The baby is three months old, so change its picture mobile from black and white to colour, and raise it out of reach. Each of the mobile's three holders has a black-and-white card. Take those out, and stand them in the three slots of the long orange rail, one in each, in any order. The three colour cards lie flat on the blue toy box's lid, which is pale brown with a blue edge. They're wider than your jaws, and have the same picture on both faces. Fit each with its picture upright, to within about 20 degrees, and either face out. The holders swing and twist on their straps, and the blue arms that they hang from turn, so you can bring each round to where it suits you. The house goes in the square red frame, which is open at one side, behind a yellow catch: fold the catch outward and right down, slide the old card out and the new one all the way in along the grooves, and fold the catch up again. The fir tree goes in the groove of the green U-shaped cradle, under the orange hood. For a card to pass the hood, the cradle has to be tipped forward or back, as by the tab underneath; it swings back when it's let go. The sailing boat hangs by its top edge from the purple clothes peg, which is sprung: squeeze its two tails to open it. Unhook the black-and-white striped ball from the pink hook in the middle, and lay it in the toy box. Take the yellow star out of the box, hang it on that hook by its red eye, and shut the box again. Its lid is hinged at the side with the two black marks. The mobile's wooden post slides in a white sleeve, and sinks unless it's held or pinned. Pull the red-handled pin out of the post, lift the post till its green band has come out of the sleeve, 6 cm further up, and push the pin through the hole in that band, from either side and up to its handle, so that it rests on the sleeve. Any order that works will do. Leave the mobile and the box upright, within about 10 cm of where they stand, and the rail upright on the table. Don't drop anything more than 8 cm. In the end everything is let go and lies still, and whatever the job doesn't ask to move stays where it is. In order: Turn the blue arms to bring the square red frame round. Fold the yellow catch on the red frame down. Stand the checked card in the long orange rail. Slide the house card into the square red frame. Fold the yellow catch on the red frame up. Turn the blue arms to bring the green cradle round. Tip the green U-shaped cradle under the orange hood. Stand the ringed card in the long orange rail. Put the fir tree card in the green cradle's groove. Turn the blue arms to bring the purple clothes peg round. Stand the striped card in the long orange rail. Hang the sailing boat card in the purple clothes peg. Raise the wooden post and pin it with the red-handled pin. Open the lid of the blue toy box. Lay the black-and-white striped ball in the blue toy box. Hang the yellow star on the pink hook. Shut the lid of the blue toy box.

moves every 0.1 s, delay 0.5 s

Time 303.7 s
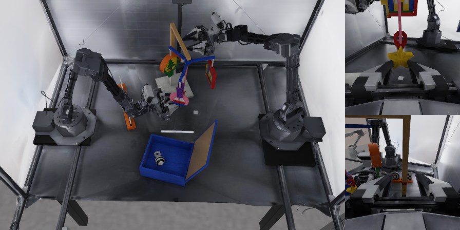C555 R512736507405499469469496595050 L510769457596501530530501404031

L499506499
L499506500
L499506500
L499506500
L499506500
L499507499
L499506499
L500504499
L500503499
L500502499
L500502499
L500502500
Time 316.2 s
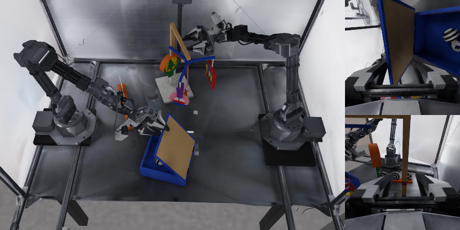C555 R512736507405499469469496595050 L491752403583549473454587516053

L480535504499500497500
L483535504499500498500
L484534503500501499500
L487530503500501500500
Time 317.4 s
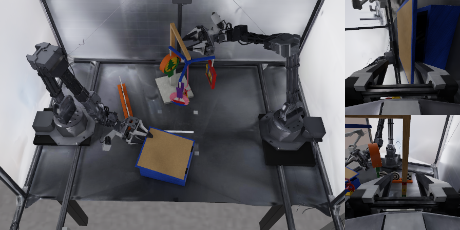C555 R512736507405499469469496595050 L478771406590531470471595511053

L489517503500501505500
L488517503501501506500
L488518503501501506500
L477513507501500506500
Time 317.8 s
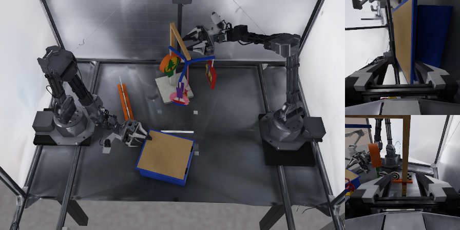C555 R512736507405499469469496595050 L477775406591526469476596510053

L466510511501500507500
L463499512501500506500
L466489511501500504500
L474482508500500504500
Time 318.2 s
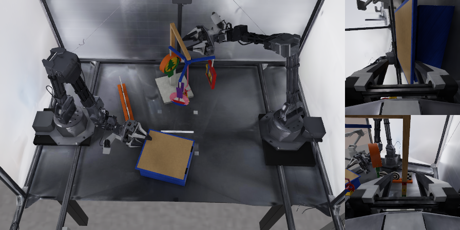C555 R512736507405499469469496595050 L477775406592524468477597509053

L480481506500501504500
L484478504500501504500
L486477505501500504500
L490489504501499505500
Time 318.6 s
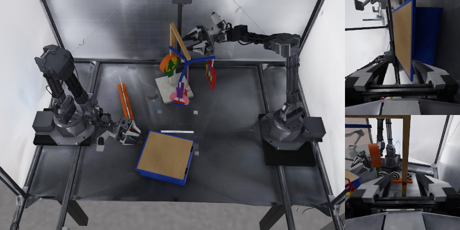C555 R512736507405499469469496595050 L469772409591527468475596510053

L495499502500500504500
L497507500501500503500
L498508500
L498508500
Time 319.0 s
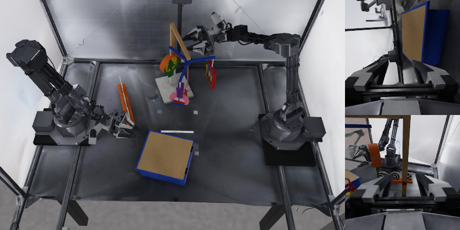C555 R512736507405499469469496595050 L464761410590528468474596511053

L498508500
L498508500
L498508500
L498508500
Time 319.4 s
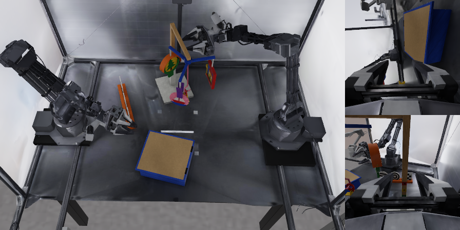C555 R512736507405499469469496595050 L464759411590529468473596510053

L498508500
L498508500
L498508500
L498508500
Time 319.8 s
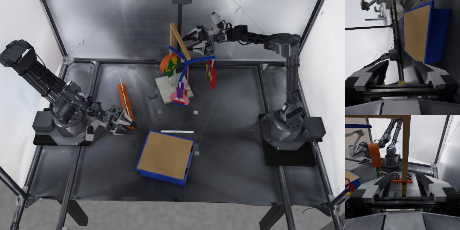C555 R512736507405499469469496595050 L464759411590529468473596511053

L498508500
L498507500
L498507500
L498507500
L498507500
L498507500
L498507500
L498506500
L498505500
L498503500
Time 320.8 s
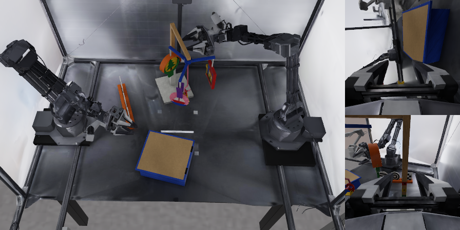C555 R512736507405499469469496595050 L464760411590530468472595511053

done
